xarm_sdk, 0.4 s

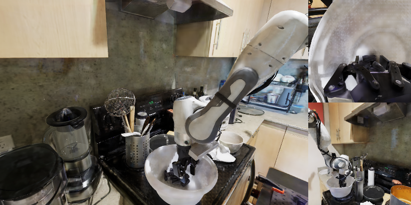R 436 178 47, -16 -4 -99, 14 99 -7, 55. Camera 192 677 548, 64 -71 -31, -74 -68 3
arm.set_servo_cartesian([435.9, 177.7, 46.9, -176.1, -9.0, 171.3])
arm.set_gripper_position(596)

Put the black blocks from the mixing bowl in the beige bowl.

arm.set_servo_cartesian([435.9, 182.6, 24.3, -177.7, -9.6, 171.9])
arm.set_gripper_position(589)
